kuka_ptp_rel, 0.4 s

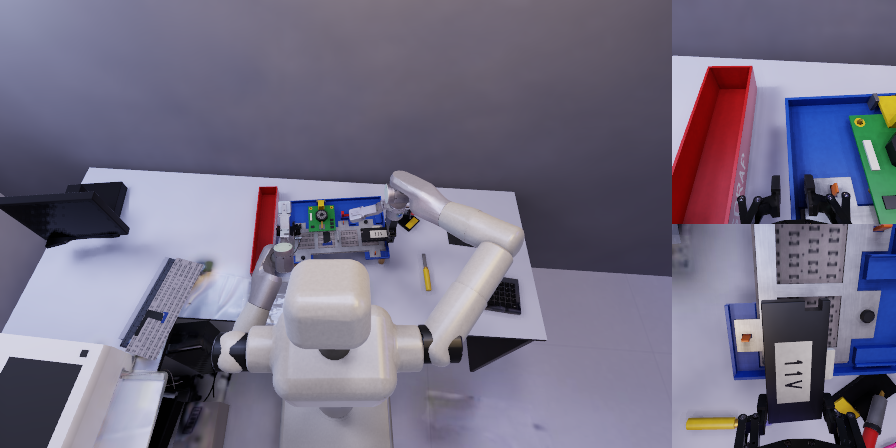R joints 104 39 -117 -89 29 39 62, 457 -205 144, 4 1 -100, 100 3 4, 52. L joints -9 13 21 -106 -39 49 41, 530 158 88, 82 3 -57, 3 -100 -1, 23. Camera -182 1 1288, 51 -1 -86, -3 -100 0

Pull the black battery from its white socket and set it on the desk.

R: PTP_REL {A1 2.18, A2 15.85, A3 -4.03, A4 -22.26, A5 -3.27, A6 6.54, A7 -6.17}
R: GRIP(11.3)
L: PTP_REL {A1 -5.00, A2 9.34, A3 2.28, A4 -2.23, A5 -4.96, A6 5.73, A7 -9.60}
L: GRIP(31.9)
